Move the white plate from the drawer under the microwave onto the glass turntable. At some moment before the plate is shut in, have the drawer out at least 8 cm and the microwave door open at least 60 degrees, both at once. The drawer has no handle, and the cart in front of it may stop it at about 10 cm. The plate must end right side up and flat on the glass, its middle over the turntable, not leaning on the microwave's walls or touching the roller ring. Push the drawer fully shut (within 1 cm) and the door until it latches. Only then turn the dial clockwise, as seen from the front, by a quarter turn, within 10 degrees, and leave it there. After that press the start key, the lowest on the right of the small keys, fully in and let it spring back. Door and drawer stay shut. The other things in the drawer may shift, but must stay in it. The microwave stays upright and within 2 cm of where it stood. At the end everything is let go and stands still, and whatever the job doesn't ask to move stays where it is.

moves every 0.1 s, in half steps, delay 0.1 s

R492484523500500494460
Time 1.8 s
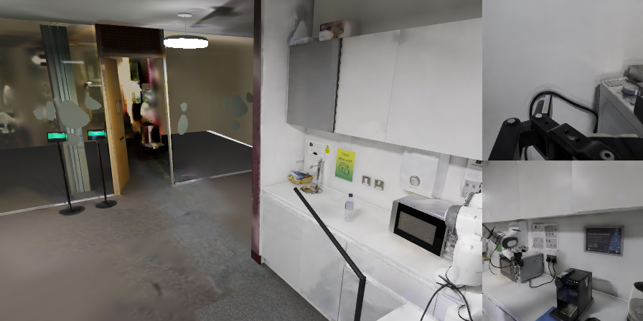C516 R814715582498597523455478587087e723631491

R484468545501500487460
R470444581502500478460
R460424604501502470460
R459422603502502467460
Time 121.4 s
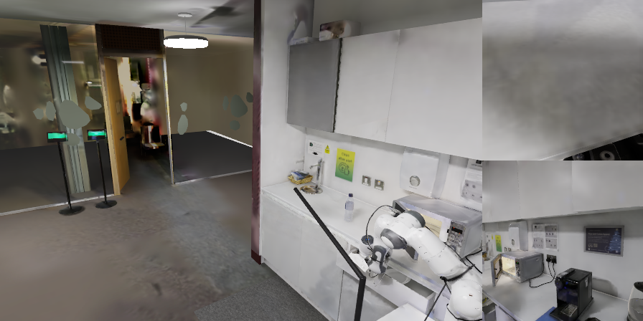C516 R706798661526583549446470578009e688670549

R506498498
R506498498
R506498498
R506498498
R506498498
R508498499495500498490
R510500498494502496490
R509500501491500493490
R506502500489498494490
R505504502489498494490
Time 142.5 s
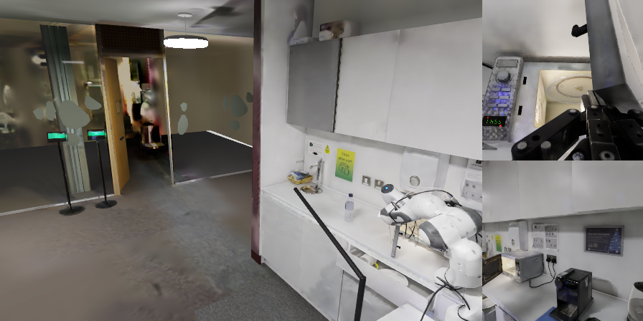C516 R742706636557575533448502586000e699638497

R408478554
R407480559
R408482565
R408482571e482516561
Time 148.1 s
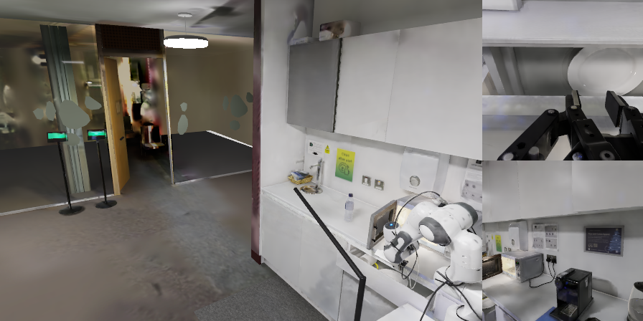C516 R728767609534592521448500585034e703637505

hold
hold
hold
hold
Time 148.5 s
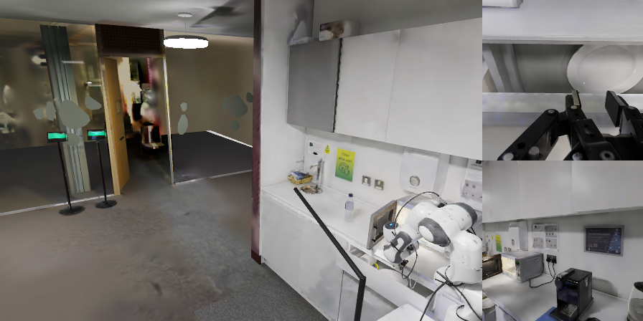C516 R728767609535591521448500585034e702637505

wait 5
R503520501501504502500
R508538503502508506500
R512554508505510507500
R512558514506510509500
R511560517506508510500
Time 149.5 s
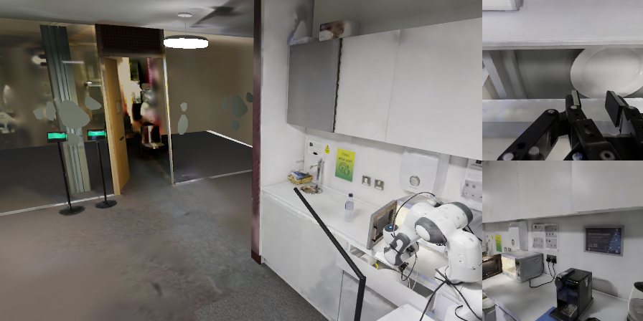C516 R730772609536591520451500587034e701639509

R507558519507508512500
R504558522509508511500
R506558526509510511500
R509558529511512511500
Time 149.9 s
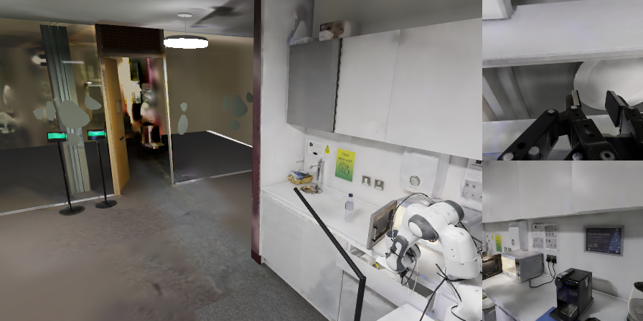C516 R733782610533592520455497589034e700641519

R515560533513514510500
R517562536515516509500
R517560536514516507500
R513544533511512506500
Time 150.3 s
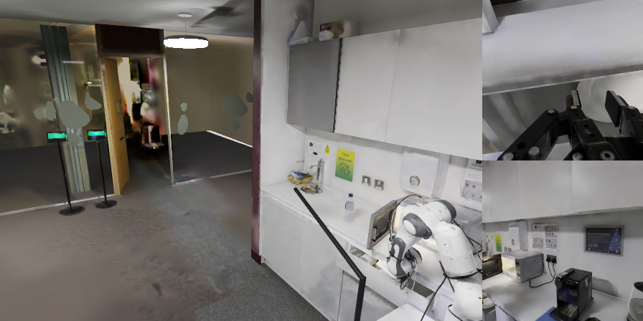C516 R734791611530593520460493591034e701645529

R510538535513512506500
R506530536514512507500
R503526535516512507500
R505518533513510506500
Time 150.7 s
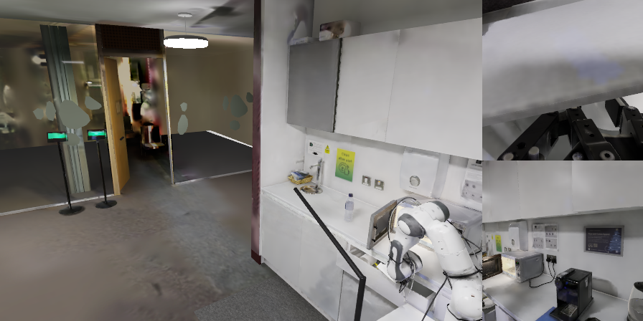C516 R737798612529594521466489594034e701649537

R505514533513510506500
R502510532513512506500
R500510532516512507500
R502508532516512507500
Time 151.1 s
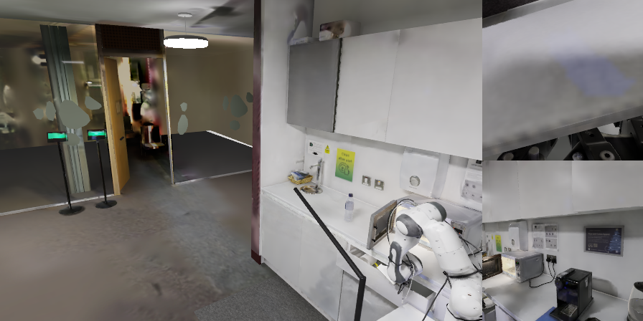C516 R738803613528594522472486595034e701653542

R502510532516512507500
R502504532513510506500
R501498530512506504500
R499494529510504503500
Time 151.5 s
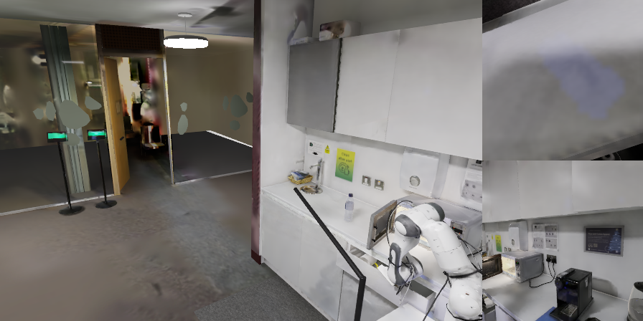C516 R739805614527593523477483596034e702655545

R496490527510502503500
R495490526510502503500
R495490526510502503500
R497492520507502501500
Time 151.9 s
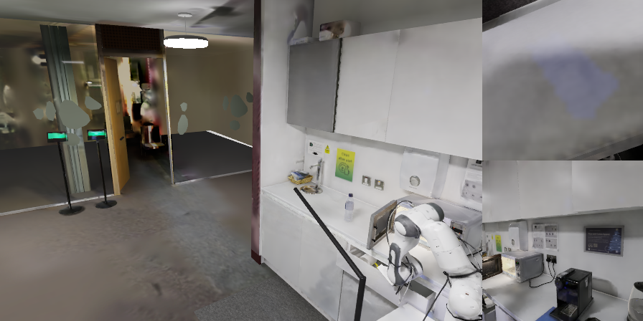C516 R739805615527593525478481596034e702655545

R499496513
R500498506
hold
hold
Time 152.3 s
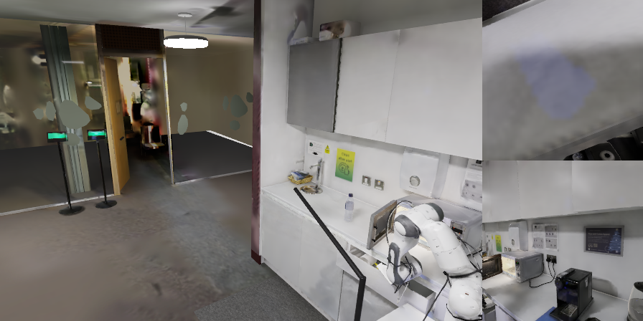C516 R739804617526593527479478595034e702655546

hold
hold
R500506500501504502500
R503514501504510505500
R500520504504514509500
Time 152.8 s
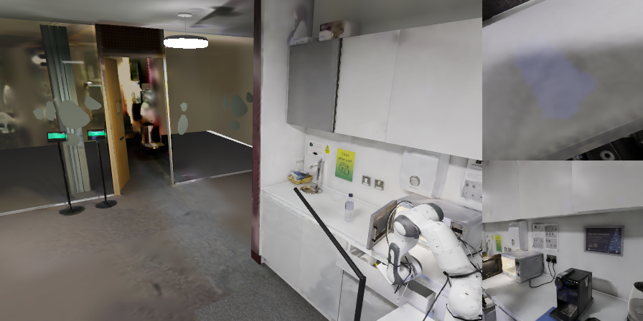C516 R739805617526593527480478595034e702656546

R500524506504516511500
R495522509503514514500
R490518513502514516500
R486514512502512516500
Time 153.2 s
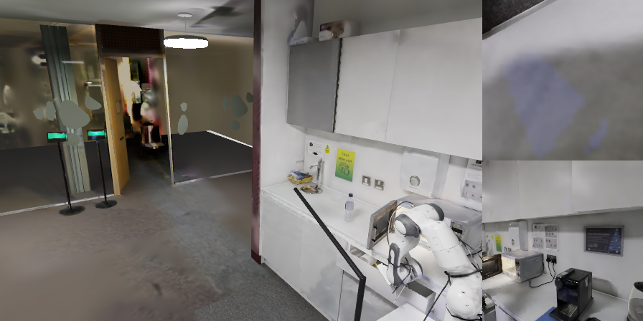C516 R738808618523594527489475596034e705657550

R484510513502510516500
R486504512502508514500
R489502509502504510500
R492500507
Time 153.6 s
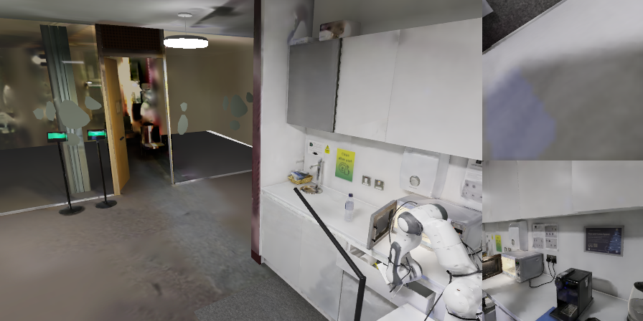C516 R737811619517595527496474596034e711658553

R493500505
R495502504
R495504504
R497506503
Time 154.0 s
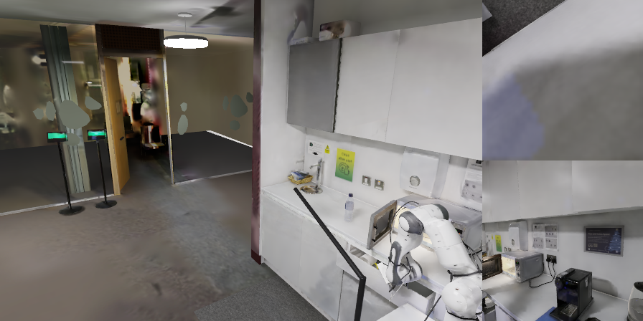C516 R736812620516595527498473596034e713658554

R500504504
R500502504
R499502503498498501466
R497502503498498501466
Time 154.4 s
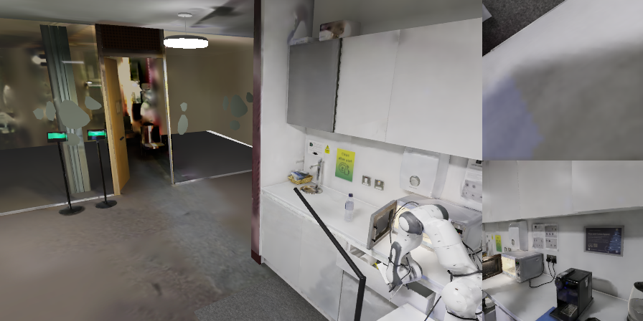C516 R736812620516595527498473596032e713658554

R498502501498498501469
R499504496497498499470
R499504496497498499470
R499504496497498499470
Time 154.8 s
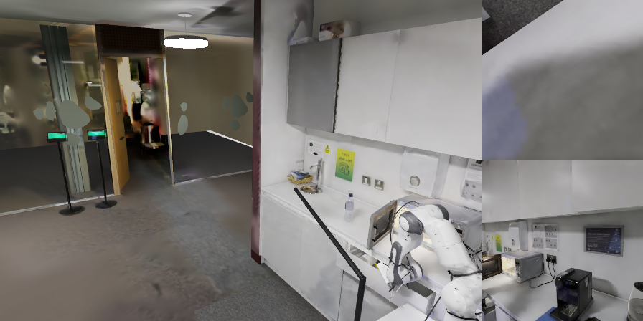C516 R736812621515595528498472596030e713658555

R499504496
R500504494
R500504494
R500504494
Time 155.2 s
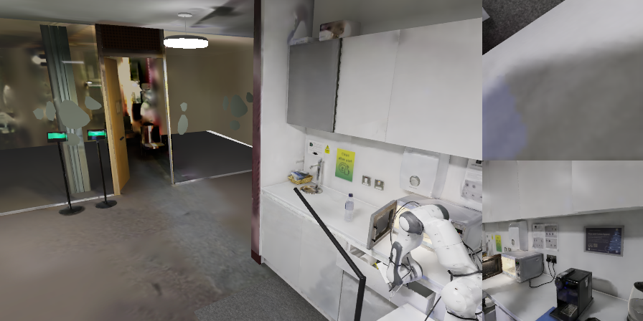C516 R736812621515595528497472596030e713658554

R500504494
R500504494
R500504494
R500504494
R500504494
R500504494
R500504494
R500504494
R500504494
R500504494
R500504494
R500504494
R500504494
R499486492499494496490
R498470490501488491490
R497454488502484488490
R497442486504482488490
R494432485506480489471
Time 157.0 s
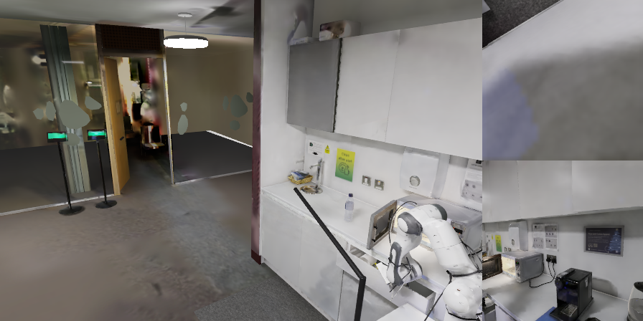C516 R736810621518594528492473596028e710658552

R494424485506480489473
R493420483508486493475
R491418482507492497478
R485426478507512506481
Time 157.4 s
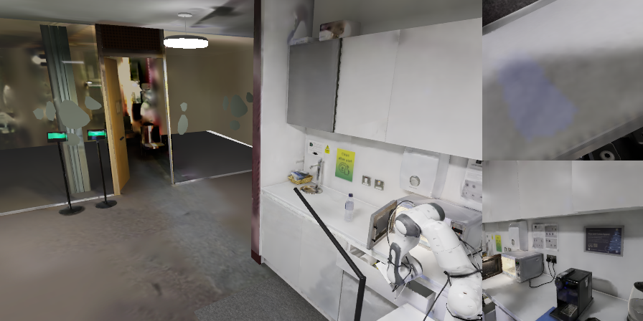C516 R736803620523592531482472594018e703655546

R481432475505528513483
R479438474506542519485
R476442473507550523486
R476446473508554525488
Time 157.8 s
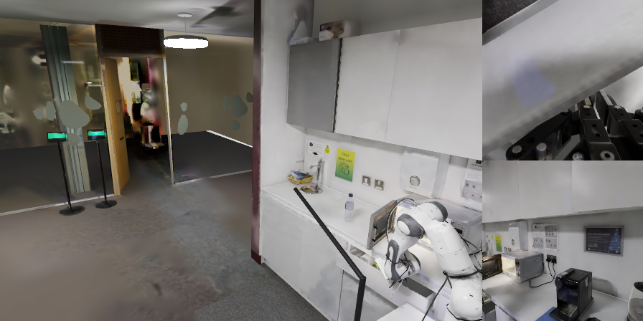C516 R734796618525592530494471596012e700650538

R478448472506556526488
R478450472506558526489
R477450475506558526490
R477452475509558527490
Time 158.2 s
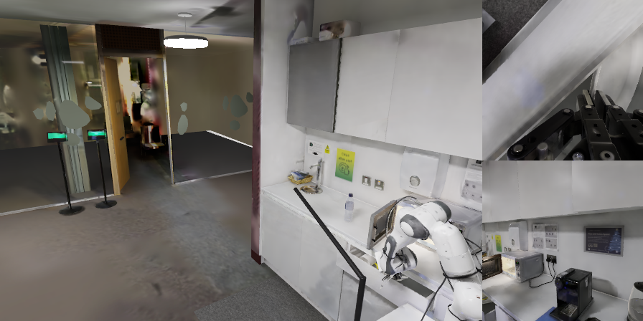C516 R731791615525594524521470593009e698647530

R476454477509558527491
R482452477507558529492
R487450479507558529492e544460450
R490450480506556532493
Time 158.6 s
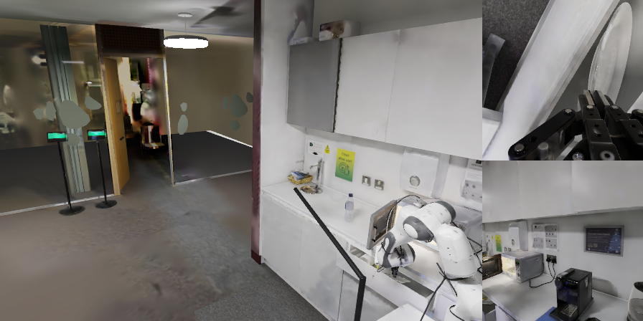C516 R729784613523595520547471583007e698643522

R489452478506556532493
R483452474506548530494
R478450472504542526495
R471444471502536521495
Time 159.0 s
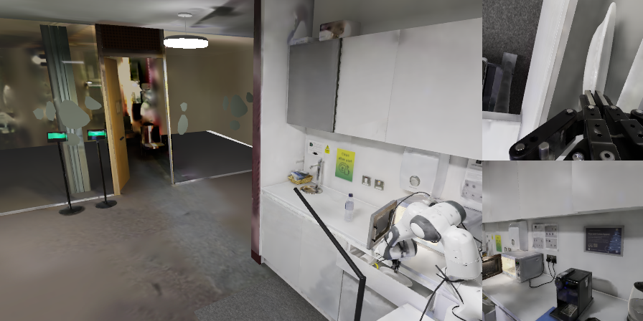C516 R729777612520596517567474570005e700640515

R468436470502532516495
R467426470502526510495
R467414470504522505495
R463406472504518500495
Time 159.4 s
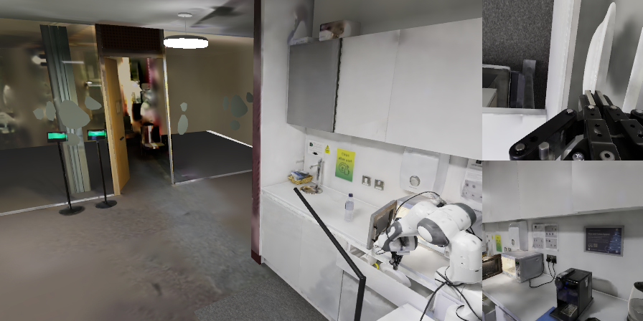C516 R723767606513598513579482559005e700638502

R461400473507514497495e426546375
R458394470509508494495e429554371
R457390468509506494495
R459384469510504492495
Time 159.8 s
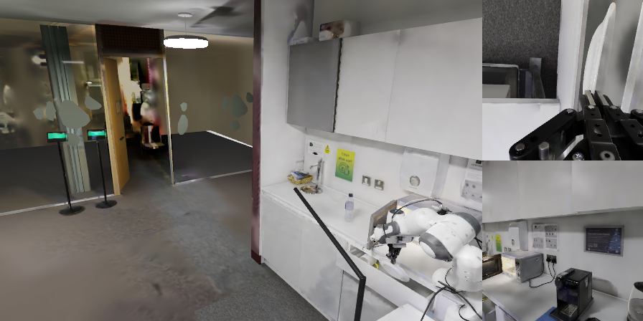C516 R715752602515598512581481556005e693642486

R462382470511502491495
R488374487517500484495
R516366502522500474495
R555398523524502469495e445566460
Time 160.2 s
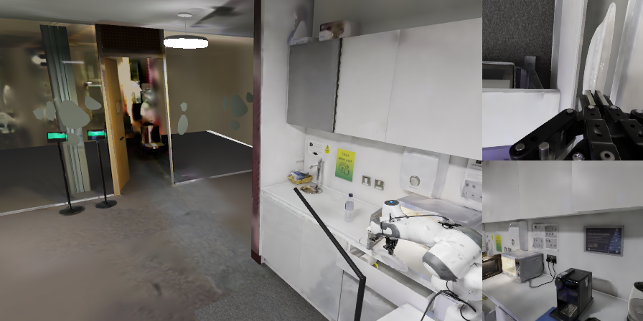C516 R708737598520597516579474556005e688650471

R578432538524504469495e440558490
R588464542520506470495
R601488554522506470495
R606504561521504468495
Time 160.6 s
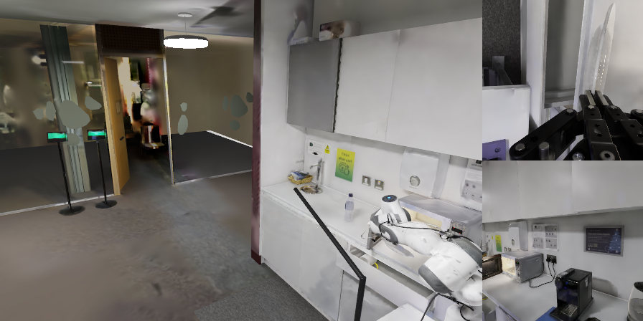C516 R714722601535590526573456552005e682658464

R603512558520502470495
R582512543516502476495
R571510536515502479495
R560510532514500481495
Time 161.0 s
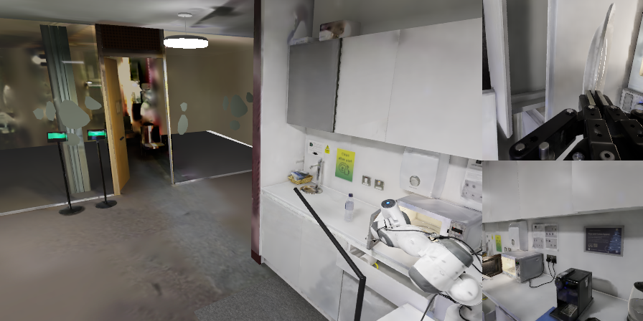C516 R726722608548581533566441546005e675662469

R558510531515500483495
R556510527513502484495
R554510526512502487495
R548508524511502489495
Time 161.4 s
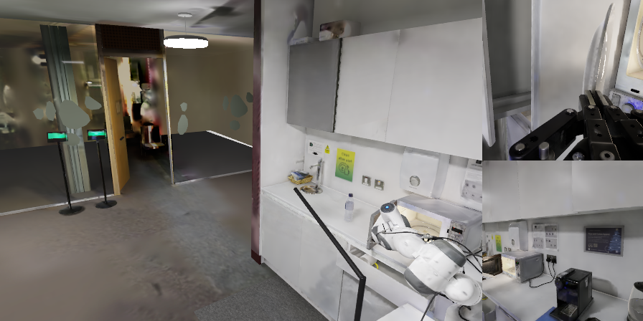C516 R730724611554576537562435544005e672665471

R546506523511502489495
R545506521511502491495
R545506521511502491495
R542506518511502491495
